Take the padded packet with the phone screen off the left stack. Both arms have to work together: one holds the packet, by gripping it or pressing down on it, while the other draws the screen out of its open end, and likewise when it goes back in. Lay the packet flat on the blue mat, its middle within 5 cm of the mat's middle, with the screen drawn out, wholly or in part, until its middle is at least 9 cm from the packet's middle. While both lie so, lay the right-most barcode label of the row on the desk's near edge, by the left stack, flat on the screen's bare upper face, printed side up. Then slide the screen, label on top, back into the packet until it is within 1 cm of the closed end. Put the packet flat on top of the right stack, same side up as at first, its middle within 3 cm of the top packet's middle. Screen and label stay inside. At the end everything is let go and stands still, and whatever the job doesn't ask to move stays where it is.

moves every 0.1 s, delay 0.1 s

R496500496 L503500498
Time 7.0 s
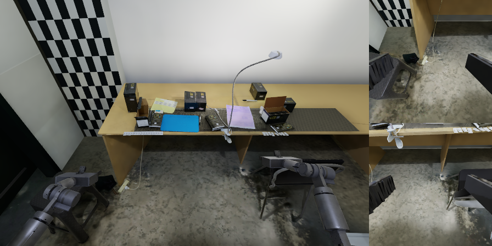C541 R627710413499569572600501500096e632668276 L368721395502568573600500498096e363671258 E500543

R493500493 L505499496499500500500
R484500484499498500500 L512498490497500500500
R476499476499497500500 L519496486496500500500
R469498469499497500500 L525495482494501500500
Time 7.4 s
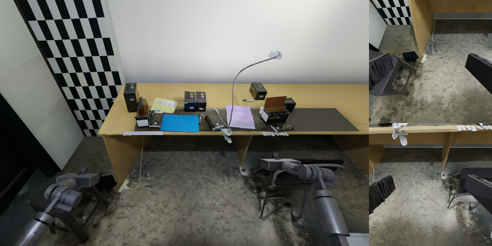C541 R622709407498570572600501502096e630669272 L372720392501570571600500498096e365671257 E500543

R463499464498496499500 L528495479494501500500
R459499460498496499500 L531493476494501500500
R456498456499496500500 L534493474492501500500
R457499457499496500500 L533493476493500500500
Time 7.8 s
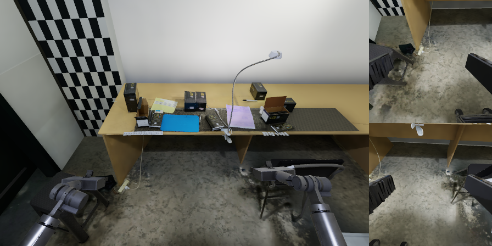C541 R605708391495571570600500507096e624671259 L385718381502578563600500497096e372671254 E500543

R459499459498496500500 L532493477494500500500
R457498458498495500500 L534493475493501500500
R455498456498495500500 L535493475493501500500
R457498457498496500500 L533493476493501500500
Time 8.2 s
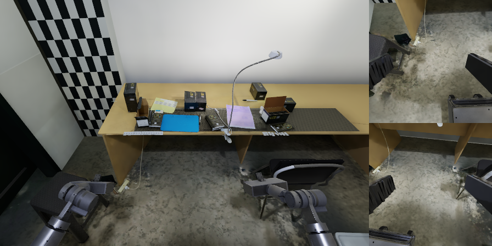C541 R586707372490573568599500514096e615670244 L399715370502584554600501496096e382671252 E500543

R459498459499496500500 L532493477493501500500
R459499460499496500500 L532493477494501500500
R459499460498496500500 L531493477494500500500
R457498457498496500500 L533493476493500500500
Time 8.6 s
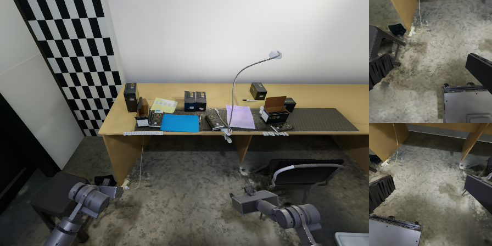C541 R568706354487575565598500520096e607666230 L413712359502589545600501495096e392670252 E500543

R455497455498496500500 L535492475492501500500e513497505
R457498457498496500500 L533492476493501500500e507498507
R459498459498496500500 L530493478494501501500
R457498457498495500500 L532493475493501500500
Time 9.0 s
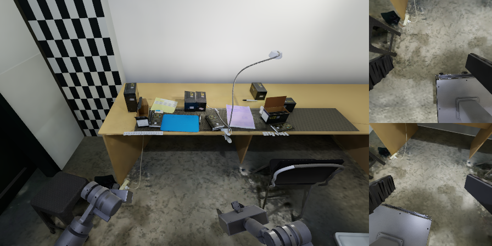C541 R549705336483576562596500526096e598659216 L427708348501594534600501494096e399668253 E500543

R455498456498495500500e491486477 L535492474493501500500e514496506
R458498458498496500500e494489483 L533493476493500500500e508498510
R461497462499496499500 L528493479494501500500
R467498468499497499500 L524494482495501500500
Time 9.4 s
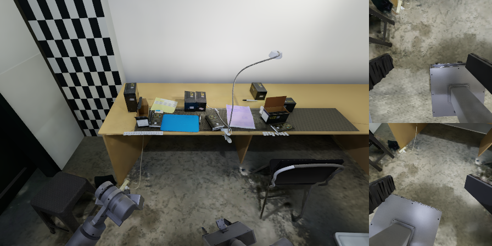C541 R531704317480578559595500533096e594653207 L441705337501597523600500493096e406666255 E500543

R472498472499497500500e500499496 L521495485496500500500e504499510
R481499481e508507505 L515497490497500500500e494502514
R490499492 L506499496
R496499496 L503499498
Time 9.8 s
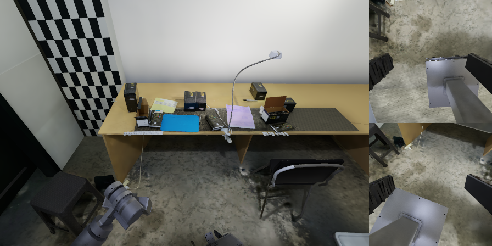C541 R520704307478579558593500536096e593652204 L449703331501598518600500493096e408665258 E500543

Re503503503 Le498501504
Re503504504 Le497501504
hold
B505500500
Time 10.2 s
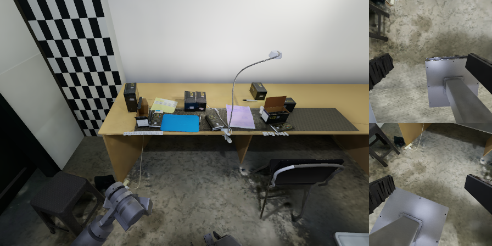C541 R520703306478579558593500536096e593652205 L449703331501598518600500493096e408665259 E500543

B510500500
B515500500
B519499500
B521499500
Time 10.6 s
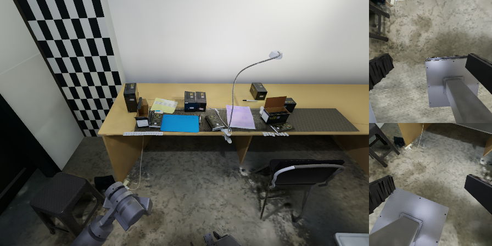C541 R520703306478579558593500536096e593652205 L449703331501598518600500493096e408665259 E500543

B522499500
B522499500
B522499500
B522499500
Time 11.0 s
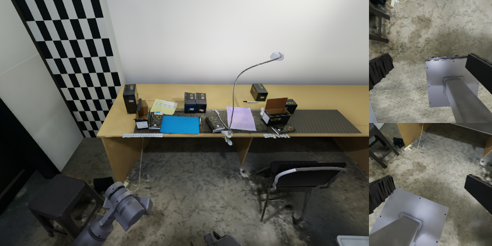C541 R520703306478579558593500536096e593652204 L449703331501598518600500493096e408665259 E500543

B522498500
B522498500
B522498500
B522498500
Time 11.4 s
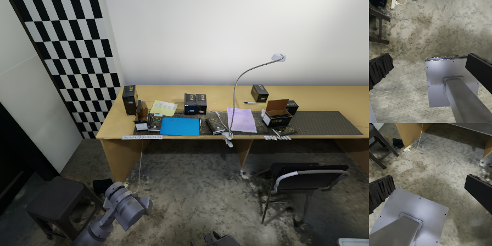C541 R520703306478579558593500536096e593652204 L449703331501598518600500493096e407665259 E500543

B522498500
B521498500
B521498500
B521498500
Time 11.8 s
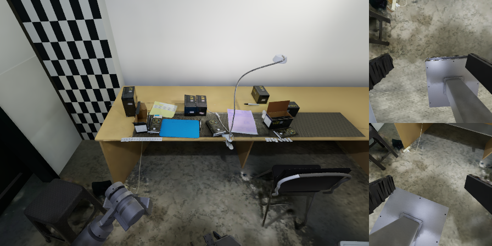C541 R520703306478579558593500536096e593652204 L449703331501598518600500493096e407665259 E500543

B522498500
B522498500
B522498500
B522498500
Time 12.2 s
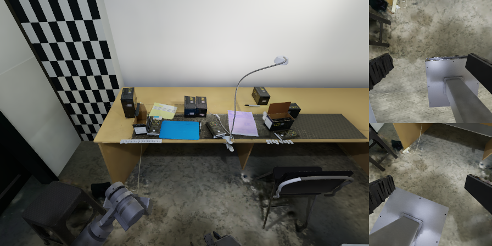C541 R520703306478579558593500536096e593652204 L449703331501598518600500493096e407665259 E500543

B522498500
B522498500
B522498500
B522498500
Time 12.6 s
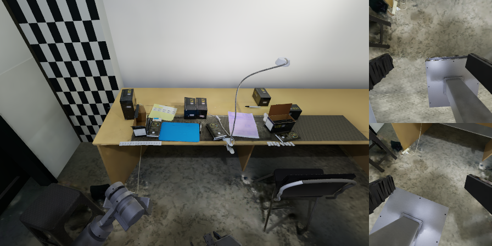C541 R520703306478579558593500536096e593652204 L449703331501598518600500493096e407665259 E500543

B522498500
B522498500
B522498500
B522498500
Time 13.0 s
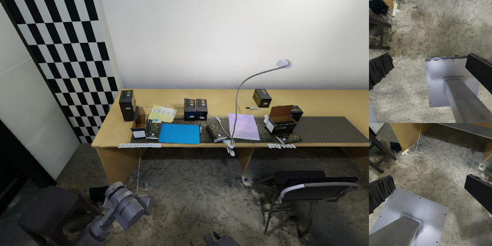C541 R520703306478579558593500536096e593652204 L449703331501598518600500493096e407665259 E500543

B522498500
B522498500
B522498500
B521498500
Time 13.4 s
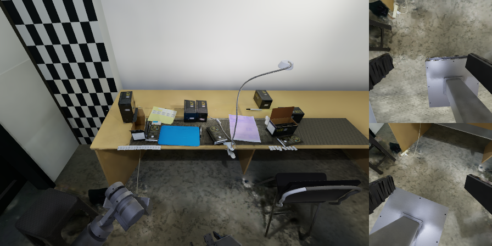C541 R520703306478579558593500536096e593652204 L449703331501598518600500493096e408665259 E500543

B521497500
B521497500
B522497500
B522498500
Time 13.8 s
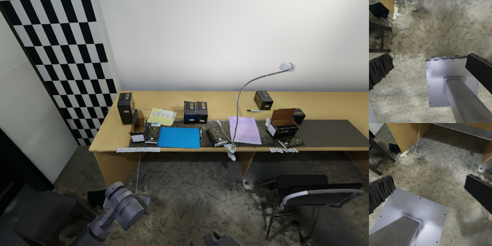C541 R520703306478579558593500536096e593652204 L449703331501598518600500493096e407665259 E500543

B522498500
B522498500
B522498500
B522498500
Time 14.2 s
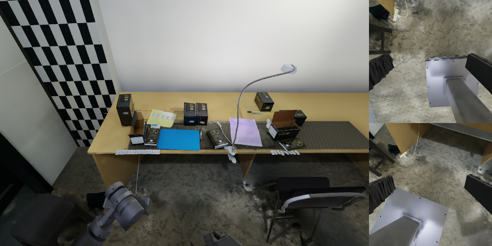C541 R520703306478579558593500536096e593652204 L449703331501598518600500493096e407665259 E500543

B522498500
B522498500
B522498500
B522498500
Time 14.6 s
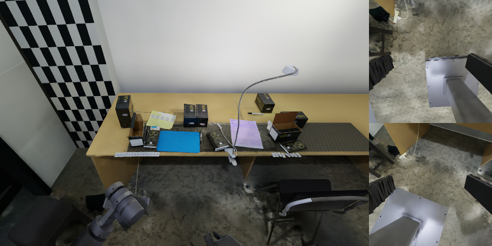C541 R520703306478579558593500536096e593652204 L449703331501598518600500493096e407665259 E500543

B522498500
B522498500
B522498500
B522498500
